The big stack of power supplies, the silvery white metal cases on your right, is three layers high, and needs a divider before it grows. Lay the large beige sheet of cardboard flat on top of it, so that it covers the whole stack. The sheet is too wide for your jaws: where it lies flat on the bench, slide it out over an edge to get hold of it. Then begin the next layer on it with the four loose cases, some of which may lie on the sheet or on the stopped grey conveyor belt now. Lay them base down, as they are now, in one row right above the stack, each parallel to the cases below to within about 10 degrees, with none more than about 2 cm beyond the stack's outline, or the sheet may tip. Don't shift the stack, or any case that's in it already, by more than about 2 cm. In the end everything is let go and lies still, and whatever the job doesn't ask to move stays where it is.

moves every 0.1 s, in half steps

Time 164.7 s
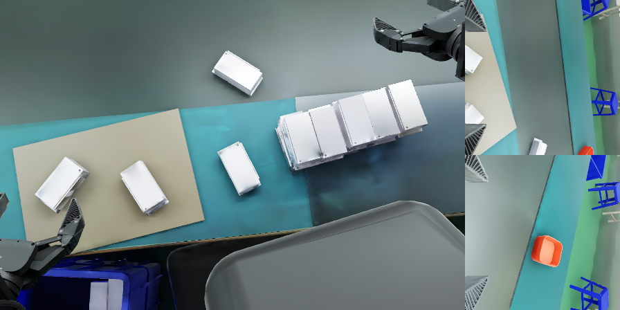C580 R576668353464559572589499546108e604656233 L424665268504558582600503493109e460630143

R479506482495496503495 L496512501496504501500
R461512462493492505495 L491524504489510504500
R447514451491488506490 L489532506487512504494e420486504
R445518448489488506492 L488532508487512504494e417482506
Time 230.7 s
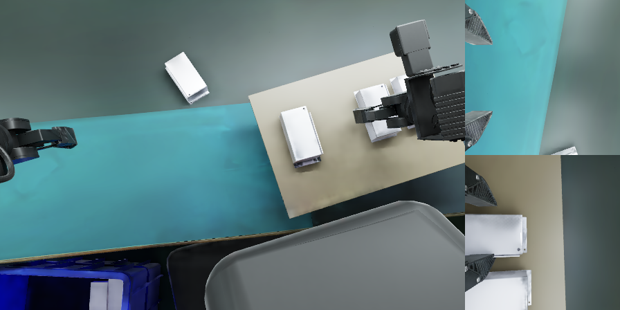C580 R572690308493597525596500527061e643588261 L423663283495598517596500528085e390587203

R494438499
R481422513507496504500
R474428517511494504500
R456452518509496504508
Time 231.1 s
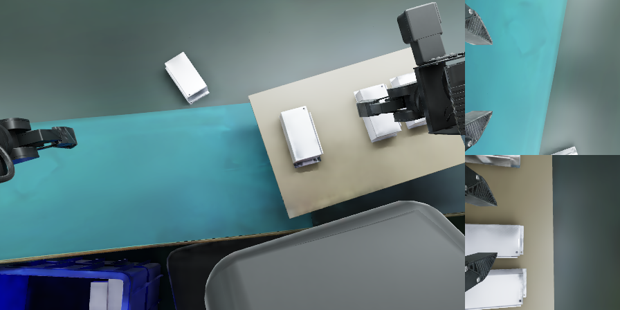C580 R568677309491596528596501529062e643587260 L423663283495598517596500528086e390587203

R438472522509496504508
R431498519509492504513
R431516517509492504509
R434526513507494504512e451478572
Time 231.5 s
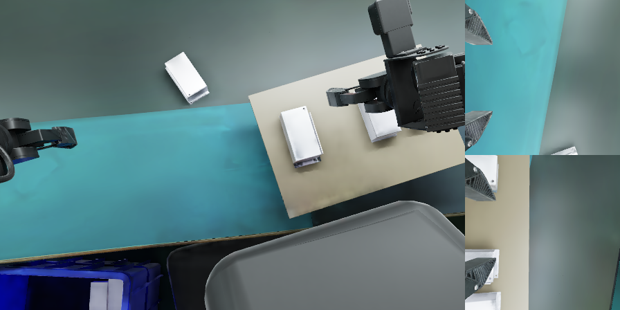C580 R555676315487593535595502531075e637583271 L423663283495598517596500528086e390587203

R435528509506494501508e445482571
R436526514506492501509
R434528515507492504506
R433526517507494504500
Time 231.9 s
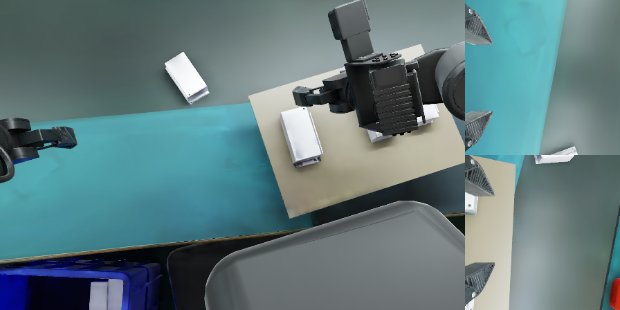C580 R541681319483590540594502535085e626582284 L423663283495598517596500528086e390587203

R434528513506494501500
R431526517508494502500
R431526517507494504500
R432526515507494504500
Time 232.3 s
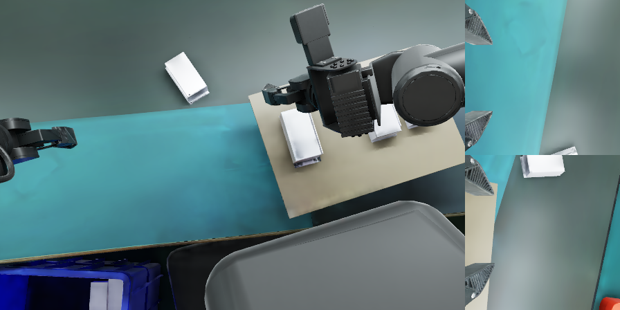C580 R528685323480587544592502539085e613585293 L423663283495598517596500528086e390587203

R431526517509494504500
R431526517509494504500
R434526515507494504500
R431526517507494504500
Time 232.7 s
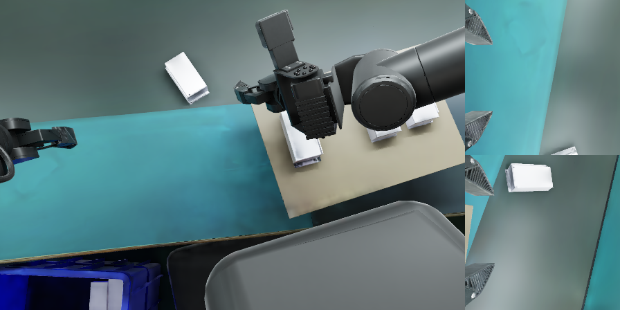C580 R514690327476584549591501542085e601590299 L423663283495598517596500528086e390587203

R431526517507494504500
R432524515507494504500
R432524515507494504500
R434522515507494504500
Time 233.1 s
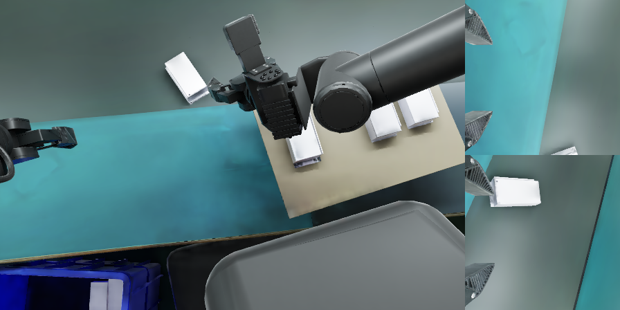C580 R501694331472580553589501545085e589595302 L423663283495598517596500528086e390587203

R438522516507494504500
R440520514507496506500
R444520513507496504500
R447522510505496503500
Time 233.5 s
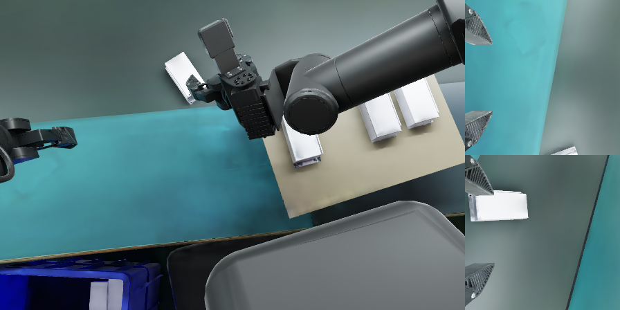C580 R490698334469576557588500548085e579600302 L423663283495598517596500528086e390587203

R449520510505496503500
R453520509505496503500
R458520508505496503500
R462522507504496503500
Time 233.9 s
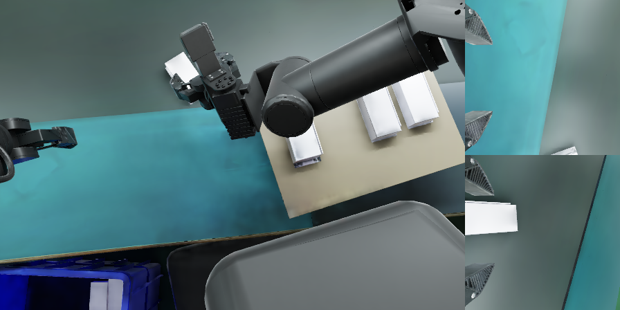C580 R481701337466573559587500550085e572604301 L423663283495598517596500528086e390587203

R464522507504496503500
R479514502
R484516499502498500500e496530491
R483520503504498501500e496534489
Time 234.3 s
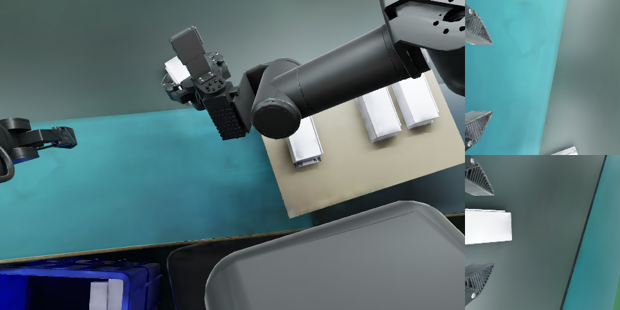C580 R477703338464572560585500552085e569608300 L423663283495598517596500528086e390587203

R487518502
R488516498
R488514500
R490514500502498502500
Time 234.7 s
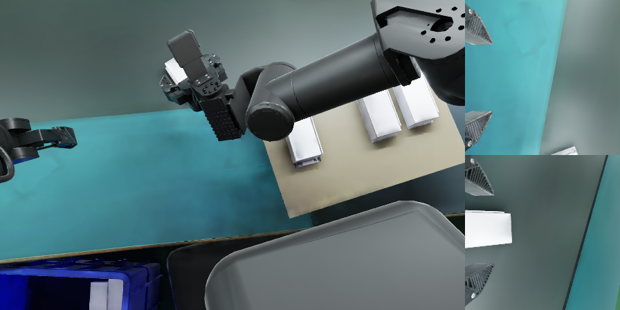C580 R475706339464571560586500552085e567612299 L423663283495598517596500528086e390587203

R492510498e506524491
R495514497e506526491
R498518500
R498514500
